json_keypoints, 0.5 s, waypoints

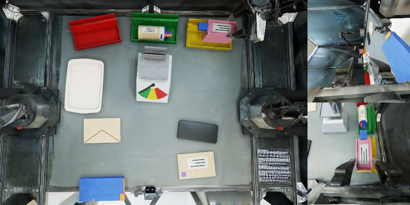R 305 -286 126, 5 62 -78, 100 -7 1, 53. L -311 198 138, 46 -89 -1, -1 1 -100, 46. Camera -10 -1 705, 7 -2 -100, 0 -100 2
{"right": {"points": [299.6, -360.5, 220.1, 268.7, -283.9, 125.7, 341.5, -288.8, 126.2]}, "left": {"points": [-365.2, 304.5, 139.5, -310.9, 198.0, 105.4, -310.2, 197.5, 171.1]}}

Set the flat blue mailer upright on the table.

{"right": {"points": [299.8, -360.7, 220.1, 274.6, -284.5, 125.7, 335.8, -288.6, 126.1]}, "left": {"points": [-430.2, 269.9, 53.8, -374.9, 163.2, 22.1, -374.8, 163.6, 86.7]}}
